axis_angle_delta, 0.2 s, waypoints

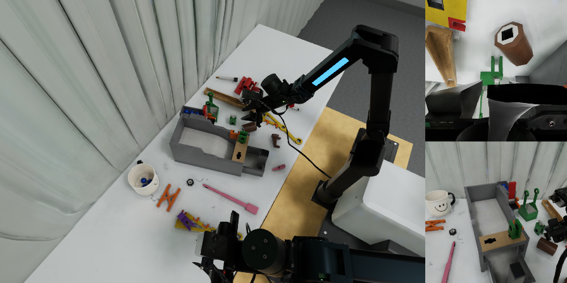R 440 -151 68, 64 29 -71, -41 91 0, 42. L 263 379 282, 78 37 -51, -42 91 2, 44. Camera 192 420 874, 30 -42 -86, -83 -56 -1

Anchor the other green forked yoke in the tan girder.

right position: 1.1 0.5 -1.0; rotation: -0.21 -0.47 0.86 0.2; gripper: 4.2
left position: 0.0 0.0 0.0; rotation: -0.59 -0.38 -0.71 0.1; gripper: 4.5
